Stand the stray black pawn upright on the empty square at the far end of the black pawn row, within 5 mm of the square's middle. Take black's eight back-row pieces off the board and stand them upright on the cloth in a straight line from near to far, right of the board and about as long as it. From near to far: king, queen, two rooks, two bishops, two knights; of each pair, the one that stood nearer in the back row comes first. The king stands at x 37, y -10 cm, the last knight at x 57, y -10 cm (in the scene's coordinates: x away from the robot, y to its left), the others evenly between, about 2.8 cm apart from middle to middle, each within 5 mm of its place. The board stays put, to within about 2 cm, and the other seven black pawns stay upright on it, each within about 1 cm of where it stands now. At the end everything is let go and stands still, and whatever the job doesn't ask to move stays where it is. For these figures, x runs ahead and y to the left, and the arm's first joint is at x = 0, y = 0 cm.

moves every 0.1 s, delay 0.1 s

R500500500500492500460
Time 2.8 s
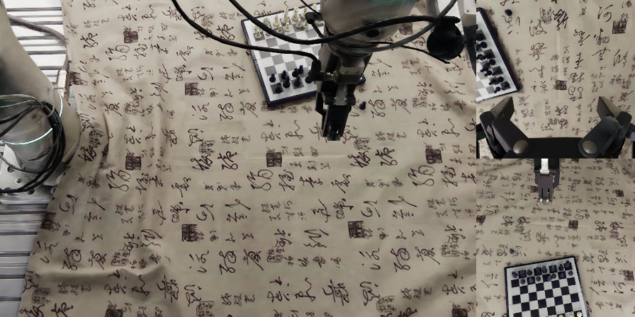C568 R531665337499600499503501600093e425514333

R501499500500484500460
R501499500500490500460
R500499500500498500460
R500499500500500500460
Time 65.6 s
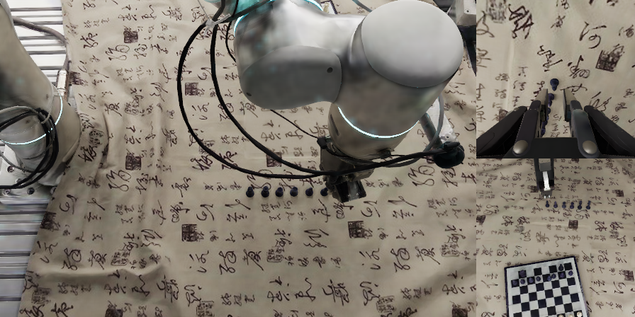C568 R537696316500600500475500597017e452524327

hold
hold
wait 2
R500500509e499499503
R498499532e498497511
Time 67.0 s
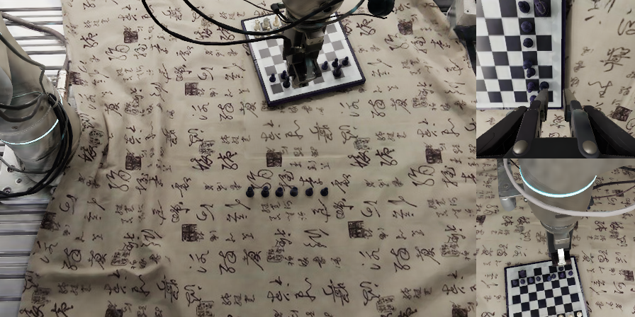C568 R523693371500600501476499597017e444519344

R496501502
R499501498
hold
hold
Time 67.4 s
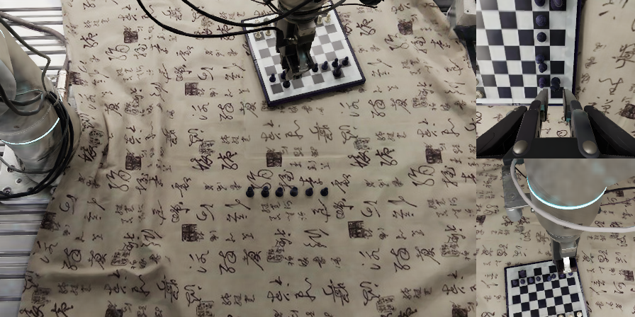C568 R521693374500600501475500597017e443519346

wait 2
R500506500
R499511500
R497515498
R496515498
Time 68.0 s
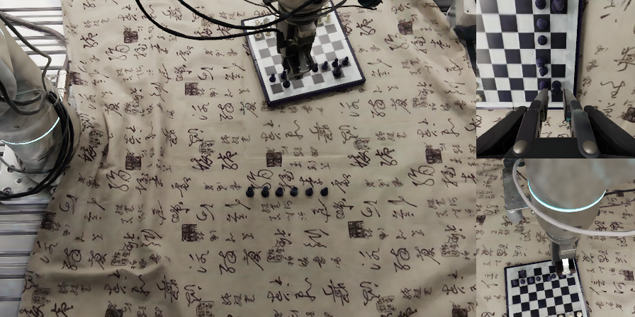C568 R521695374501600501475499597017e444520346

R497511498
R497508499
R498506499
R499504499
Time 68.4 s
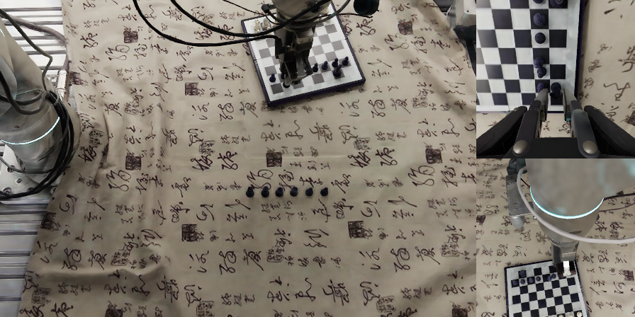C568 R521699374501600501475499597017e447521348

R499503499
R499502500499500501482
R499501500499500501482
R500500500500499500482
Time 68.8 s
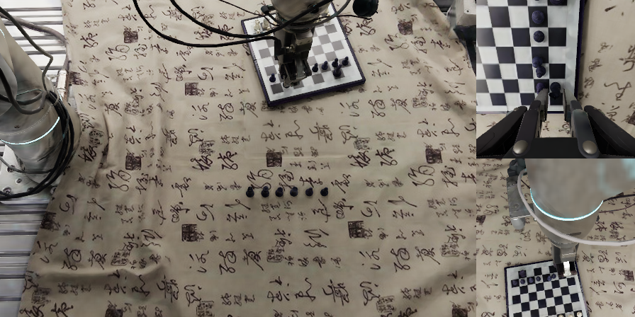C568 R520699374500600500476500597014e448521348

R501500500500499500490
R500500499500500500490
R500500500500500500490
R501497500
R503495501
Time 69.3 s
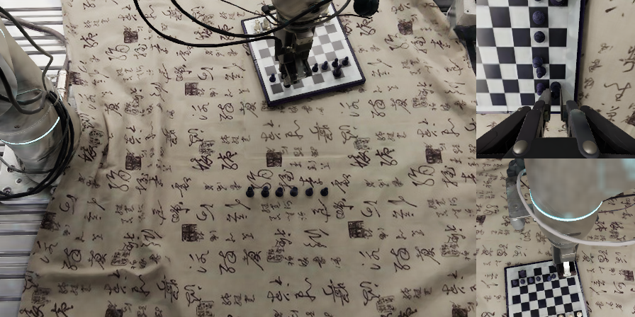C568 R520699374500600500475500597010e447521348

R504490502
R505486503
R506482499
R507479495
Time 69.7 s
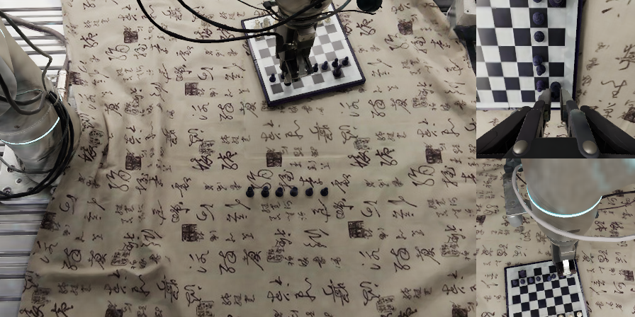C568 R521696373500600500475500597010e445520347

R506485497
R505492501
R501498502
hold
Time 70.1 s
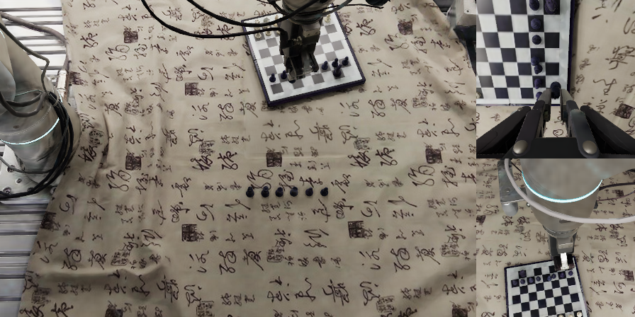C568 R522692372500600500475500597010e443519345

hold
R508500490e504501498
R525505462e515506491
R542511424e529512480
R548518391500504501490e537517468
R542521376500505501490e537520459
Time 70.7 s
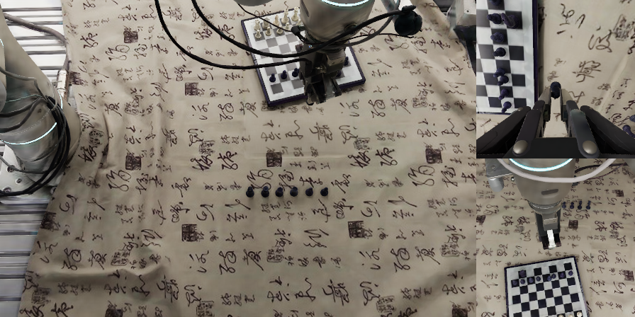C568 R533694354501600500470500596010e448521340

R529520384500506500490e529519458
R514514418500505500490e517514468
R505508462500503500490e508507484
R502503491
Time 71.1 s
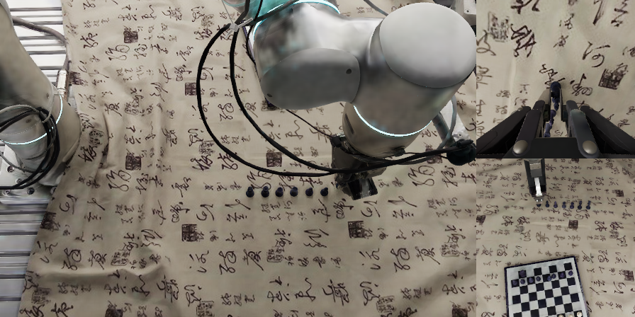C568 R543700317500600500475500597010e458527327

R501501502
R501501502
hold
hold
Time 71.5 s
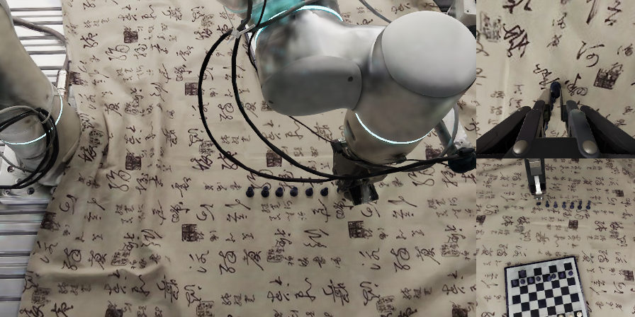C568 R543700316500600500475500597010e458527326

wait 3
R499502500
R497504499
R496505499
R495506499
R497505499
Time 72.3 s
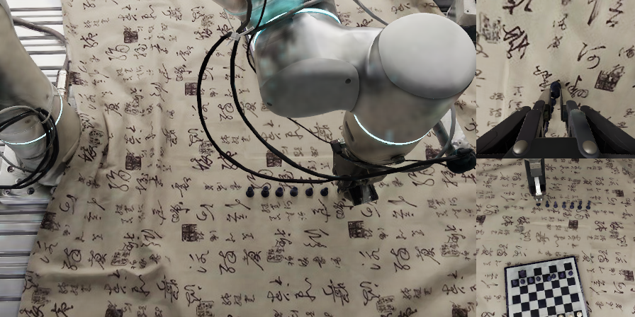C568 R543701317501600500475500597010e459528326

R497503499
R498502499
R498502499
R498502499500500500514
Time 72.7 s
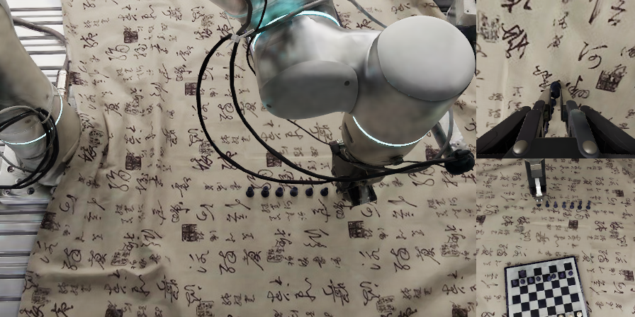C568 R543702317501600500475500597010e460528326

R498501499500500500507
R498501499500500501507
hold
R502497499
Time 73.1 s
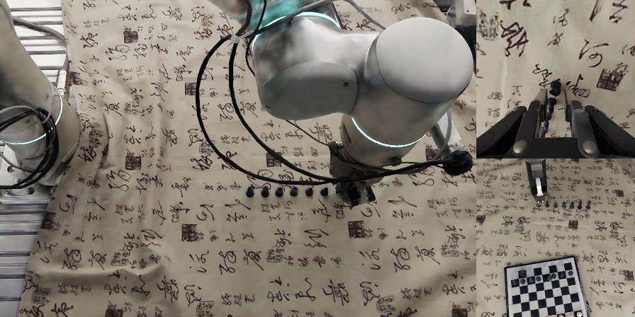C568 R543703316500600500475500597018e460528326

R503494499
R503489499
R504485499
R505481500
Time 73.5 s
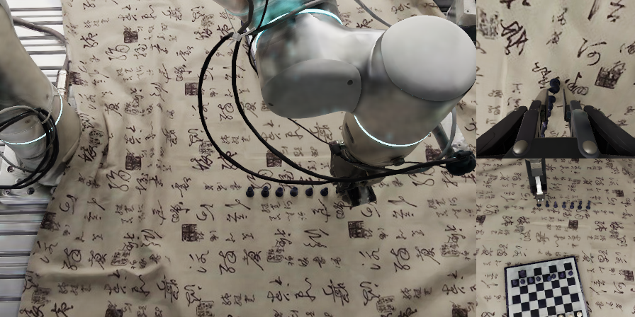C568 R542701316499600500475500597017e459528326

R505479501
R505485501
R505492501
R501497500
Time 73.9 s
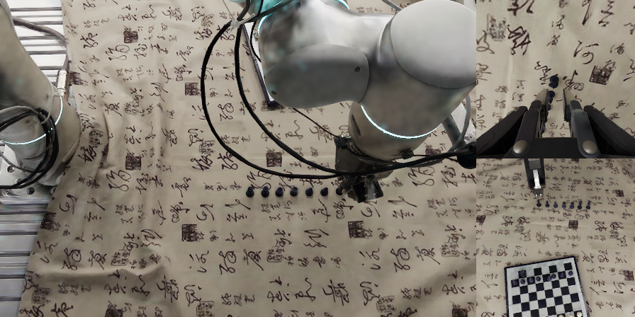C568 R544695316500600500475500597017e455526326

hold
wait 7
R505500514e502500506
R513499549e507501518
R521498594e512503534
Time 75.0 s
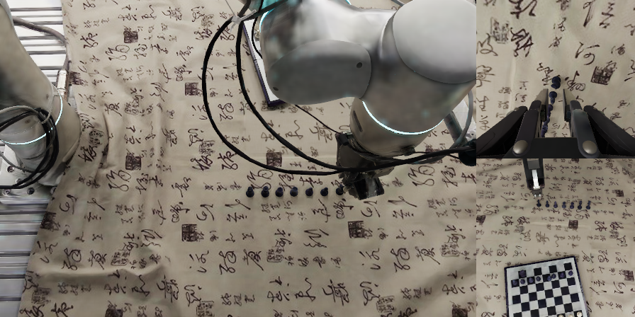C568 R545695319500600500477500597017e455526329

R519499629500497500500e514504546
R509499641500495500500e511505551
R497499626500495500500e506504547
R493500586500496500500e502503533
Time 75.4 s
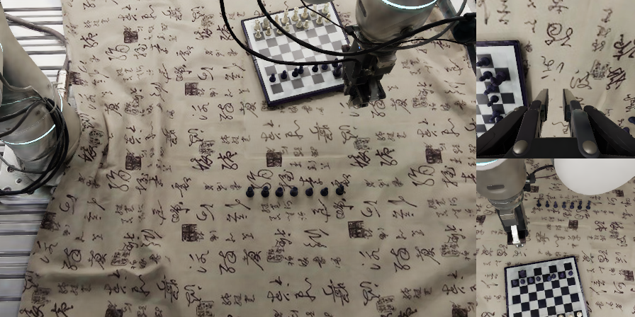C568 R549693365500600500478500598017e459527343

R495501539499497500500e501502515
R498502507
R499503498
R499503499
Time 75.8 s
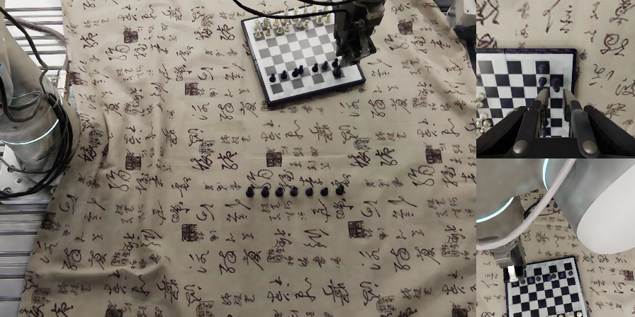C568 R548693381500600500475500597017e459527350

R499502499
R499502499
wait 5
R499505500
R499510500
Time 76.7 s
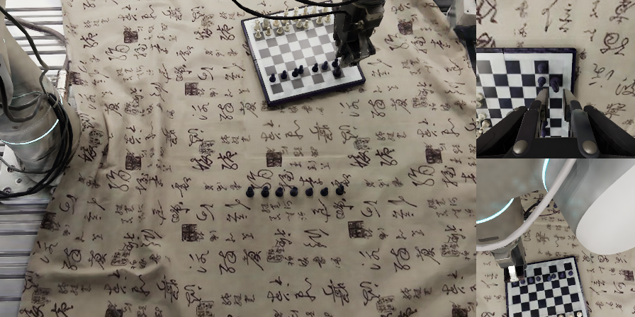C568 R548694380500600500475500597017e460528350

R498514499
R498514499
R498510499
R499506500
